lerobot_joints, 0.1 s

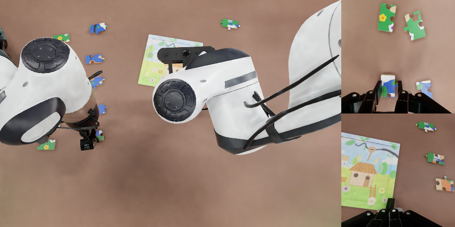R joints 48 29 8 -123 -59 144 107, 361 -86 19, 44 -15 -88, -1 -99 16, 0. L joints -64 14 5 -148 -14 160 -147, 236 158 20, -6 -1 -100, 98 18 -6, 30. Camera -4 -24 866, 33 0 -94, 3 -100 1
{"right_j1.pos": 48.4, "right_j2.pos": 28.9, "right_j3.pos": 8.0, "right_j4.pos": -123.1, "right_j5.pos": -59.4, "right_j6.pos": 144.2, "right_j7.pos": 106.6, "right_grip.pos": 0, "left_j1.pos": -63.8, "left_j2.pos": 13.9, "left_j3.pos": 4.9, "left_j4.pos": -147.9, "left_j5.pos": -13.9, "left_j6.pos": 159.9, "left_j7.pos": -146.5, "left_grip.pos": 33}

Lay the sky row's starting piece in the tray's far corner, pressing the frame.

{"right_j1.pos": 48.4, "right_j2.pos": 28.9, "right_j3.pos": 8.0, "right_j4.pos": -123.1, "right_j5.pos": -59.4, "right_j6.pos": 144.2, "right_j7.pos": 106.6, "right_grip.pos": 0, "left_j1.pos": -64.2, "left_j2.pos": 11.6, "left_j3.pos": 5.9, "left_j4.pos": -147.7, "left_j5.pos": -12.0, "left_j6.pos": 156.9, "left_j7.pos": -146.9, "left_grip.pos": 22}
